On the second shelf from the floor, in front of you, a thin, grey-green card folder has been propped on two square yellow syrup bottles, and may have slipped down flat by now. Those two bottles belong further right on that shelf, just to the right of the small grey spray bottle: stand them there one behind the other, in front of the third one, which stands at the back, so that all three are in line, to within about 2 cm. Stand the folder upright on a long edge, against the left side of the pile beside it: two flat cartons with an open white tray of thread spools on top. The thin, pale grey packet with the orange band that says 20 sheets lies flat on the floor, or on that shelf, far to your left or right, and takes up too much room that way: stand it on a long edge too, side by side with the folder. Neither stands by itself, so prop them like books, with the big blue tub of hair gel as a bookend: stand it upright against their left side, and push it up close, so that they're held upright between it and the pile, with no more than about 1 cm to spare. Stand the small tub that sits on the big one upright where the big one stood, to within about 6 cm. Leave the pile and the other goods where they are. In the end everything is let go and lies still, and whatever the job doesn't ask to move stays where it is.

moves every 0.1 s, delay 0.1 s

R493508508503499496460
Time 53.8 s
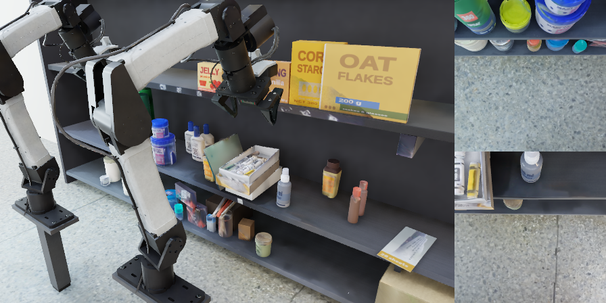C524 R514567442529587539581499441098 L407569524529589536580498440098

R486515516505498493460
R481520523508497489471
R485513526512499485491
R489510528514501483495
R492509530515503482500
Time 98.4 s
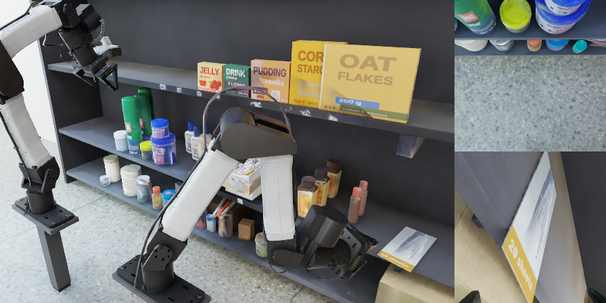C524 R581636413586529543532405500050 L407569524529589536580498440098

R507501486492500493500
R506502486492500493500
R506502486492500494500
R505502487493500494500
R503501489495501496500
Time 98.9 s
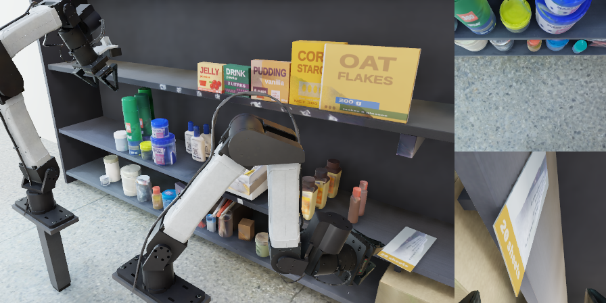C524 R584636410587526542525403508050 L407569524529589536580498440098

R501501491496501498500
R499501492497501499500
R499501493
R499501493
R499502492
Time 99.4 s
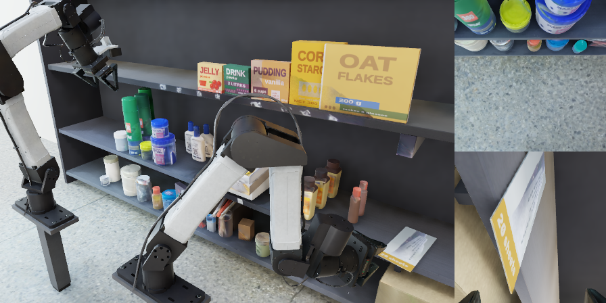C524 R585636409587525542523403509050 L407569524529589536580498440098

R499502493
R499502495
R499502499
R498502500
R498502500
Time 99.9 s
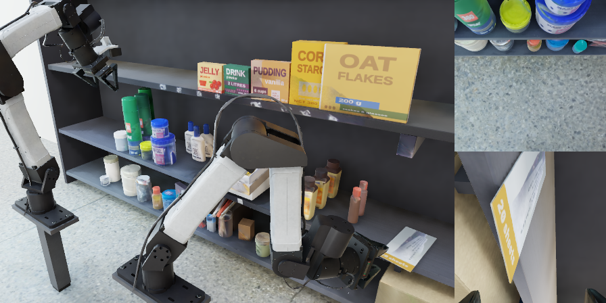C524 R585636408588525540522403511050 L407569524529589536580498440098

R498502500
R498502500
R498502500
R498502500
R499502500
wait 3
R506508502502501497495
R513516503504501493495
R520519505505501491491
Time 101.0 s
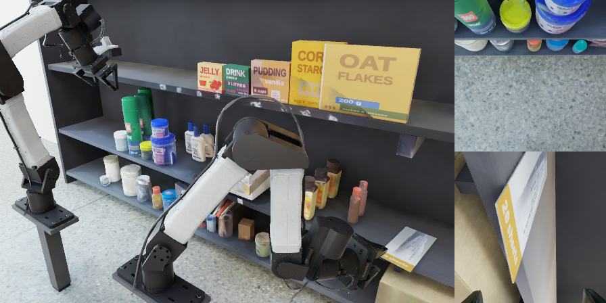C524 R585641408588524540522403510046 L407569524529589536580498440098

R527510507506502488491
R530493508505502486491
R530486510505502487494
R525486511504501490500
R522489509504502492500
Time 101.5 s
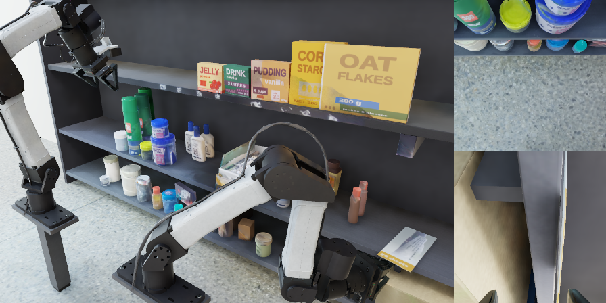C524 R593646410590513542512401506033 L407569524529589536580498440098

R517493506503503495500
R515495505503503497500
R511495503503503498500
R510496502502503498500
R508497501502503499495
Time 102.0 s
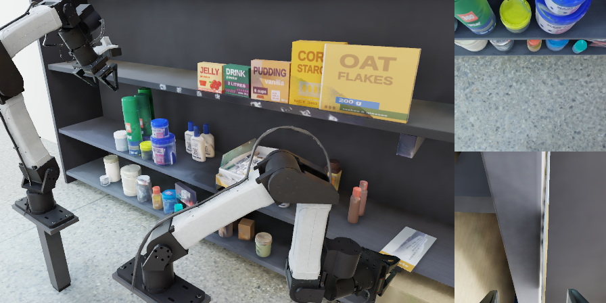C524 R596645412590509543508400505033 L407569524529589536580498440098

R507497501502503499495
R507496501502503499491
R507496501502503499491
R506497501502503499491
R504499500501502499491
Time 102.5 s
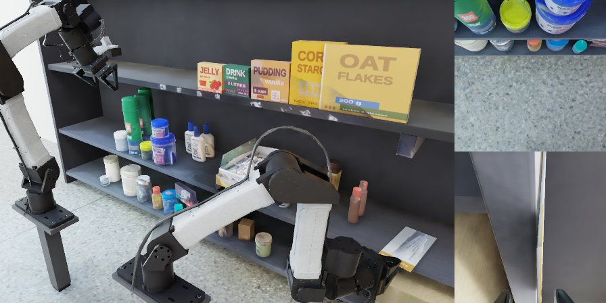C524 R597644412591508541507400504019 L407569524529589536580498440098

R502500499501501500491
R500500499500501500493
R500499500500500500495
R500499500500500500495
R500500500500500500495
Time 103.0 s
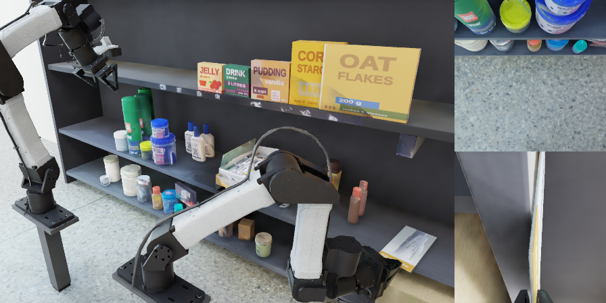C524 R598644412591507540506400503003 L407569524529589536580498440098

R500502500
R500503500
R500503500
R499495499500500500506
R497487497501500499500
R496475496502500497500
R494463494502500494500
R495465495502499494500
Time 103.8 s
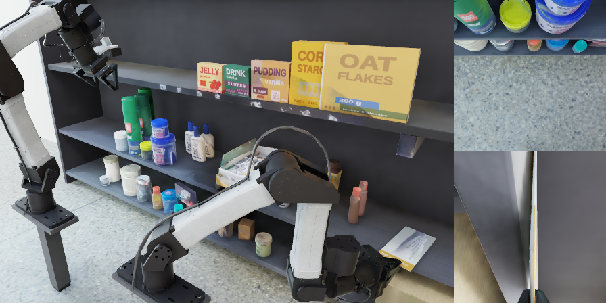C524 R597642412591506540506400502002 L407569524529589536580498440098

R498469497501499494500
R499475497501499495500
R499477497501499495500
R499477497501499495500
R499477497501499495500
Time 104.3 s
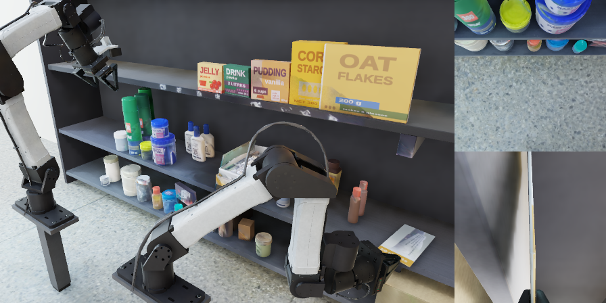C524 R597640412591505540506400501002 L407569524529589536580498440098

R499479497500499495500
R500486498500499496500
R499493500
R498499502
R498500502
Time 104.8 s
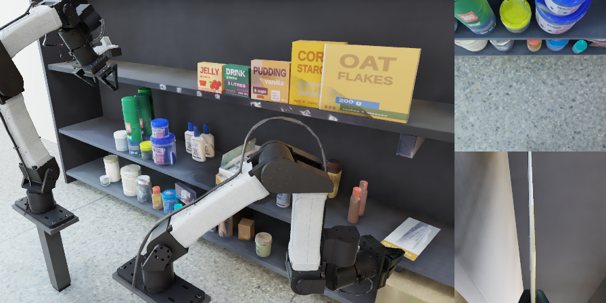C524 R597635410592502540502400500002 L407569524529589536580498440098

hold
hold
hold
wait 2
R497484499502501501500
R493470498505500503500
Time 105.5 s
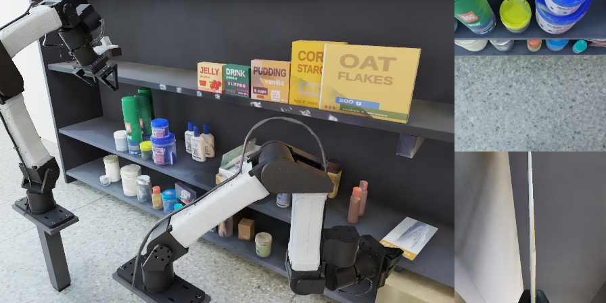C524 R596635411591502541503400500002 L407569524529589536580498440098

R494466498505500503500
R496462497506500505500
R494473497507500510500
R490480497508500516500
R494492498506500515500
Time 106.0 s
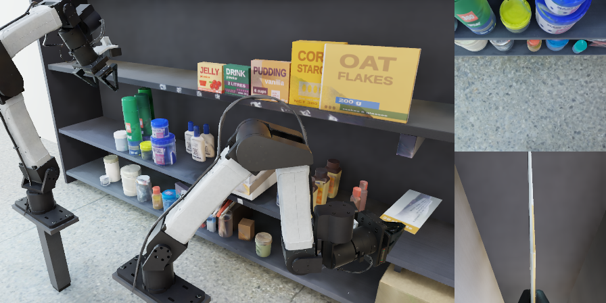C524 R593613410591495541498400493002 L407569524529589536580498440098

R490493501507500516500
R485497504508499518500
R479493507509499520500
R485495506507499516500
R481500511507499516500
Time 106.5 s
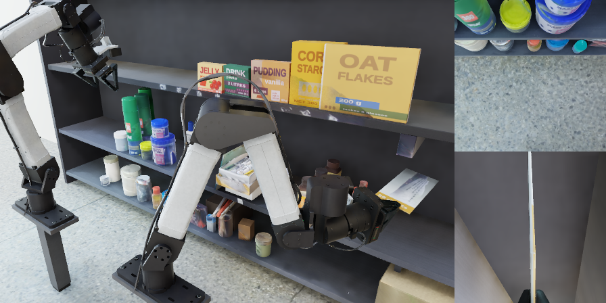C524 R587599410591497541503401485002 L407569524529589536580498440098

R476511516508499519500
R468515522508498521500
R466509525508498518500
R466512524507500517500
R467518522507502518500
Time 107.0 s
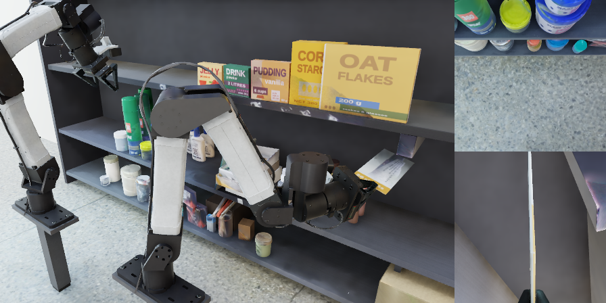C524 R574594418588501547514404477002 L407569524529589536580498440098

R467522521506503518500
R468522519506503517500
R468520518505504517500
R468520518505504517500
R467520518505504516500
